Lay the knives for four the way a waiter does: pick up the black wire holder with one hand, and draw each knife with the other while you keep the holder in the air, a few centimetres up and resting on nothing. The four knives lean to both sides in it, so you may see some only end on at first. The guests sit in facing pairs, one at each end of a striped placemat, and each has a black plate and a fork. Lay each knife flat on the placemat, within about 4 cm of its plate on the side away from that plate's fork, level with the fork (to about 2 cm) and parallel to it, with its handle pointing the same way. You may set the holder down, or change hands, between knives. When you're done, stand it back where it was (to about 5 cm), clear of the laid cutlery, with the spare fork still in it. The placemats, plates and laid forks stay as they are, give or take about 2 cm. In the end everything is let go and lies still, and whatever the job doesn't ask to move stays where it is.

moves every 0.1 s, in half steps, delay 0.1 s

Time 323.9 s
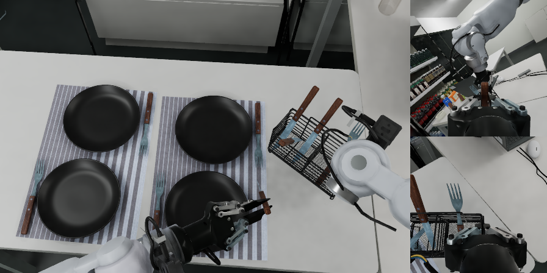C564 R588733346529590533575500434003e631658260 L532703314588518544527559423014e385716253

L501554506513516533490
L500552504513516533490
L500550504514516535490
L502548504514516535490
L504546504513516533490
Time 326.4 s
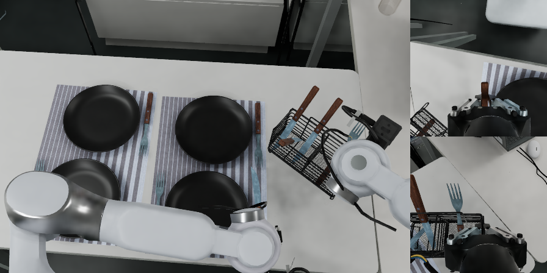C564 R588733346529590533575500434003e631658260 L532755313515592535402518495014e433677306

L502554504513516531490e594446513
L497536506510510519490
L496532504503502508490
L501532506e520492500
L502538502500500502490e524492502
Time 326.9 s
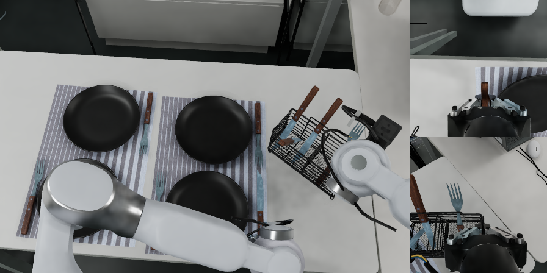C564 R588733346529590533575500434003e631658260 L532765313503592540400502504014e447670308

L498528504
L500524504
L502520502
L502518500
L502512502
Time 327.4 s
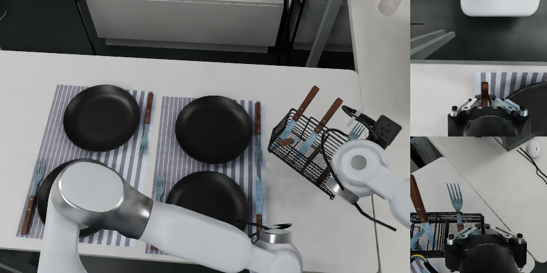C564 R588733346529590533575500434003e631658260 L532771313502591540400500505014e450671308

L502512502e512498501
L504514502e512498501
L502514502
L502508502
hold
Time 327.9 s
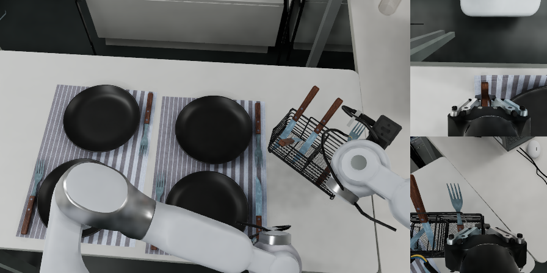C564 R588733346529590533575500434003e631658260 L532774313502592540400500505014e451671308

hold
hold
hold
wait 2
L500500500502500500514
L500500500502500500512
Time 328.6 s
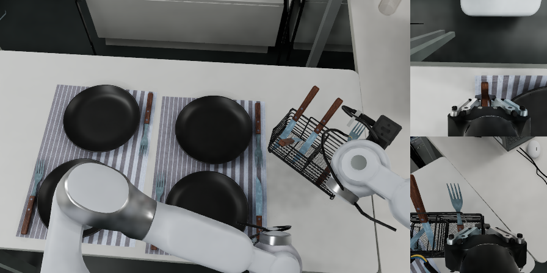C564 R588733346529590533575500434003e631658260 L532774314502591541400501504015e452671308

L500500498500502502510
hold
hold
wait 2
L498472496
L499444492
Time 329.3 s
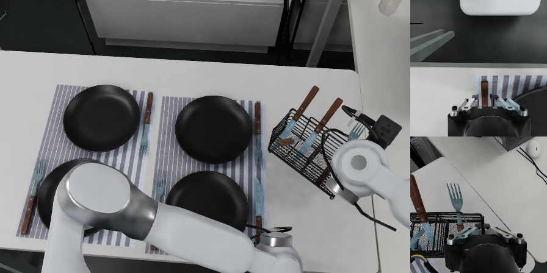C564 R588733346529590533575500434003e631658260 L532773313502591541400500505025e451671308

L504428496495494486500
L504430500492490477500
L499450508489486469500
L505468508487484467500
L497480512485482467505e414522484
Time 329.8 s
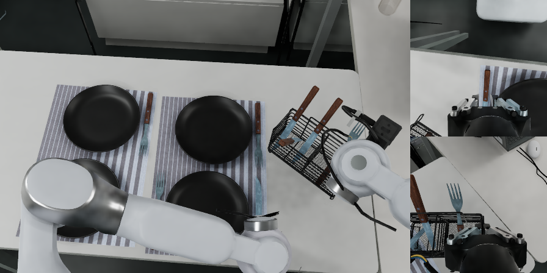C564 R588733346529590533575500434003e631658260 L533760313513592536401516496025e438667307

L501480512487484467505e418526480
L499480512487484467505
L501482508486484465500
L499480512487484467500
L499480510485484467500
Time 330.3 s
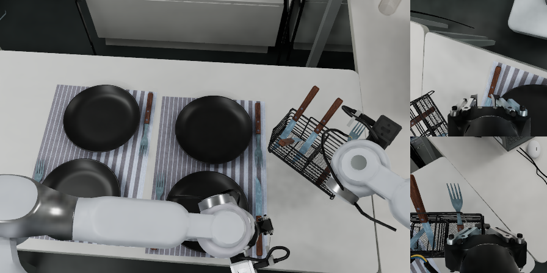C564 R588733346529590533575500434003e631658260 L533755317536589528412542479030e418675302

L501480512487484467500
L497482512487482467500
L499480512485482467500
L499480512485484467500
L499480514487484467500
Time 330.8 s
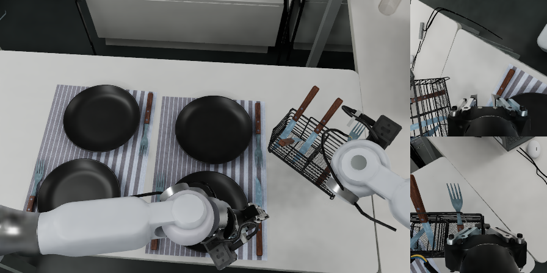C564 R588733346529590533575500434003e631658260 L534750320557579524432561460030e403684292

L497482514487482467500e455544452
L497482512487484467500e461544452
L497482512487484467500
L496482517487482467500
L496482517487482467500
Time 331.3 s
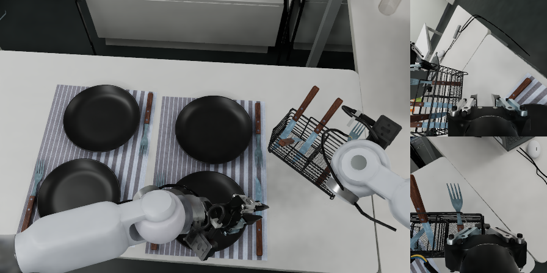C564 R588733346529590533575500434003e631658260 L534745323575562525459572444030e393693281

L496484517485482469500
L496484517485484469500
L496482519487484467500
L492484521487482467500
L494486517487482469500
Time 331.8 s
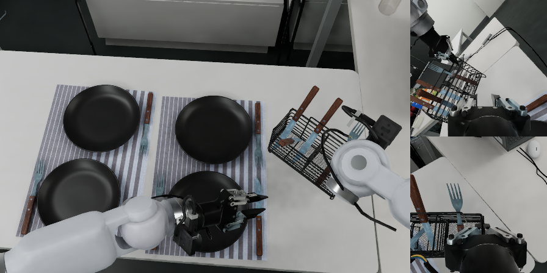C564 R588733346529590533575500434003e631658260 L535740327586541530490572431030e388700273

L494486517487482469500
L496484517485484467500
L494486519485484467500e501538468
L494486519487482469500e505540469
L497484514487482467500
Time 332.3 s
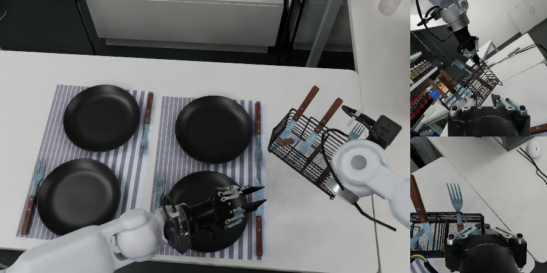C564 R588733346529590533575500434003e631658260 L534735331590520540521561423030e387708266

L499482514487484467500
L498484516485484469500
L498482516485482467500
L497482514487482467500
L499486512487484467500
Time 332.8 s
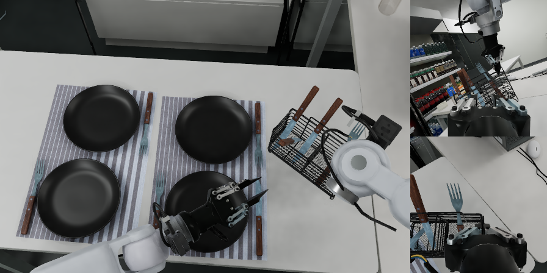C564 R588733346529590533575500434003e631658260 L534729335585500552548541422030e390716261

L498484516487484467500
L498484516485484467500
L498484516485484467500
L500482516487484467500e540550474
L500482518487482469500e544552474
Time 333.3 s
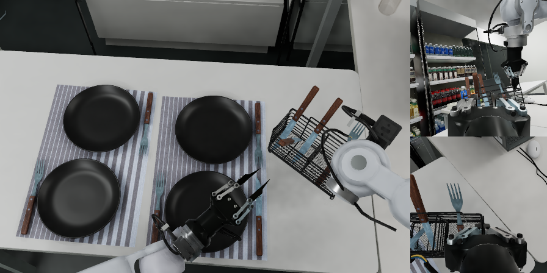C564 R588733346529590533575500434003e631658260 L533725338574483565567514427030e397726257

L502488520490488479500
L506490516495494488500
L506494518499496494500
L507492513499498494500
L506494516498498496500
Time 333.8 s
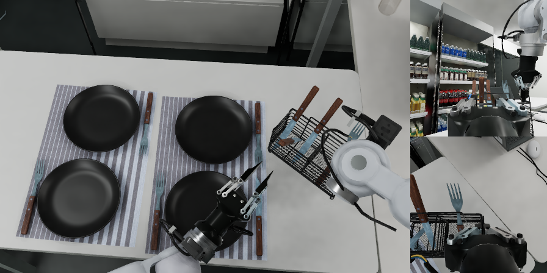C564 R588733346529590533575500434003e631658260 L535722342567477571573500432030e404733255

L505492514498496496500
L505492512
L503496506
L498498504
hold
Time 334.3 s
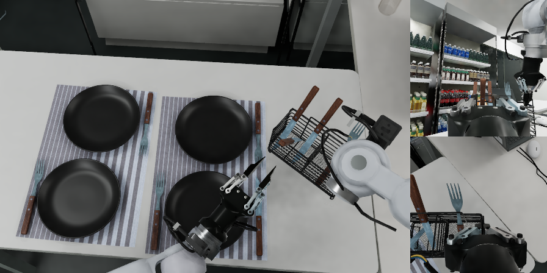C564 R588733346529590533575500434003e631658260 L536721344565477572574498433030e407734256

hold
L514494519
L530490535
L539484546
L539486550
L532488543
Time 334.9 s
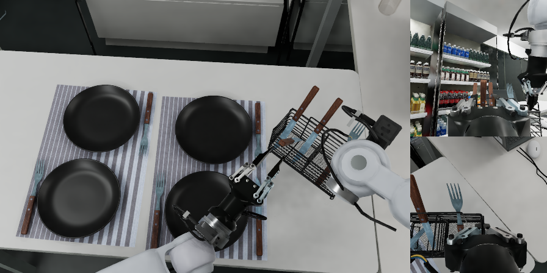C564 R588733346529590533575500434003e631658260 L542719351565477572574498433030e413735260

L525492534
L514498519500500500470
L505500506500500498470
L498502500500500500480
L500500500500500500487
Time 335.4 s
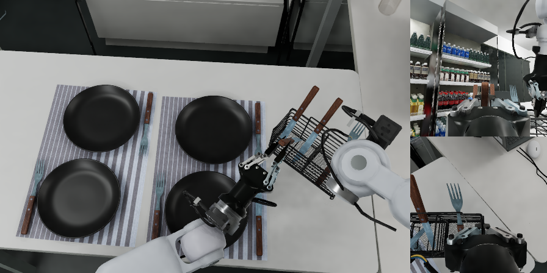C564 R588733346529590533575500434003e631658260 L547717356565477573574498433015e418735265

L500500500500500500487
L500500500500500500487
L493482493
L486464485
L471432471
L460412458e456490478
L459394454e458488480
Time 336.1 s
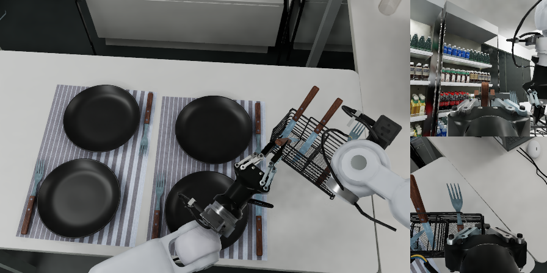C564 R588733346529590533575500434003e631658260 L543710353565478573575498433015e414734264

L463388455
L477394470
L488404483
L495444492
L496476496
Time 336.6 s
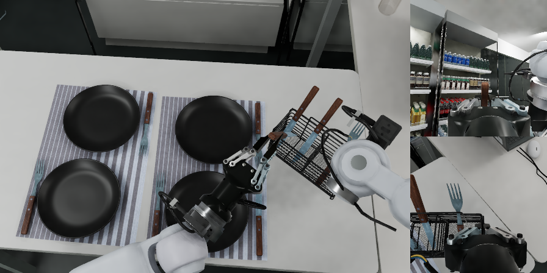C564 R588733346529590533575500434003e631658260 L537687346565477573574497433015e407730263

hold
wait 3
L483482494505506512490
L467466489511512525490
L451446489517516530490
L450444485517516530490
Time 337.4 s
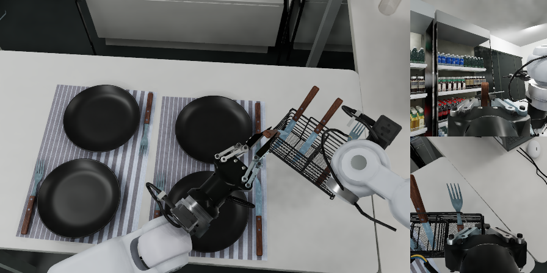C564 R588733346529590533575500434003e631658260 L534684345570481569571506430015e401725264

L446448485517516532490
L450450483517516532490
L446472487517516532490
L448494487517516532490
L445516491516514535490
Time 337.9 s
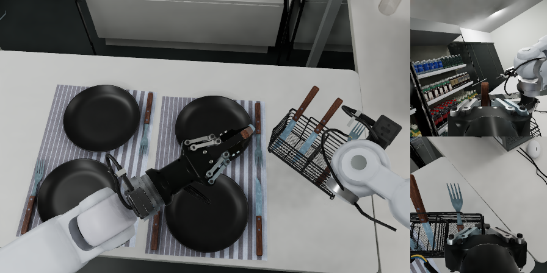C564 R588733346529590533575500434003e631658260 L520675339585497553550537422015e381702261

L443524492515514533490
L443532494515514533490
L443538496515514533490
L443542494515516533490
L443544494516516535490
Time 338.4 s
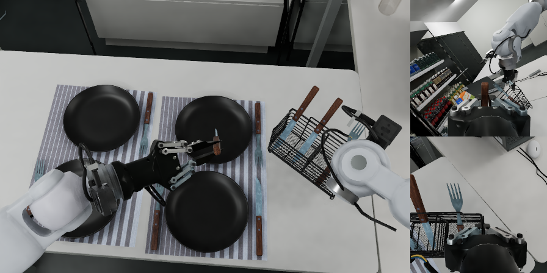C564 R588733346529590533575500434003e631658260 L507683335590517540524559423015e372689252

L443544494516514535490
L445542493515514533490e490486481
L445544491513514533490e492490485
L445542491515514531490
L445542491515516533490
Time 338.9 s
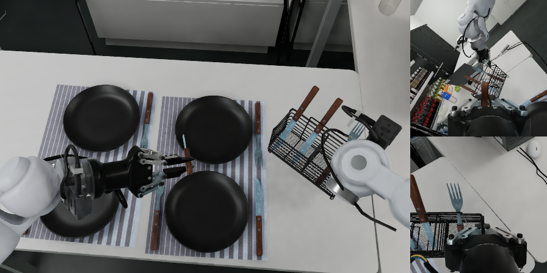C564 R588733346529590533575500434003e631658260 L494695331587539531492572431015e368684247

L445544491515516533490
L445542491515516533490
L445544489513516533490
L447544491513516533490
L449546491515514533490
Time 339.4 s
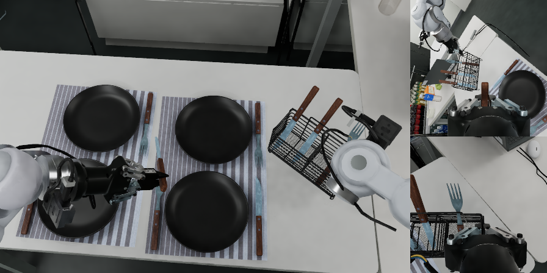C564 R588733346529590533575500434003e631658260 L480707328576560524460573444015e367680245

L453548491515514533490
L456550486513518533490
L460552486513518533490
L465554489515516533490
L471558487513518533490
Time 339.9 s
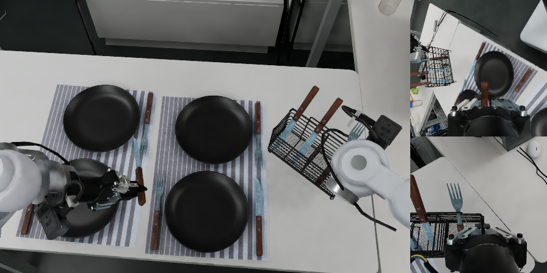C564 R588733346529590533575500434003e631658260 L468720326559577524433563461015e367679244

L473562487513518533490
L479566488513518533490
L480568486513518533490
L483566488513520533490
L480566486511520533490e510524515
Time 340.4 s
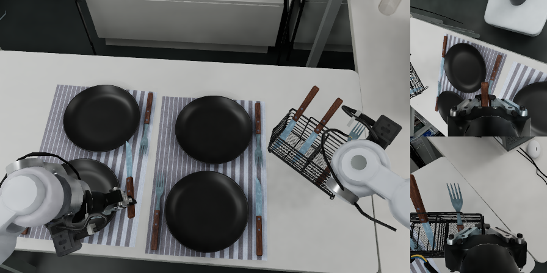C564 R588733346529590533575500434003e631658260 L460735324537588529412543480015e367681246

L482568486511518533490
L483566488513518533490
L482566486513520533490
L482568484511518531490
L484572485509516527490
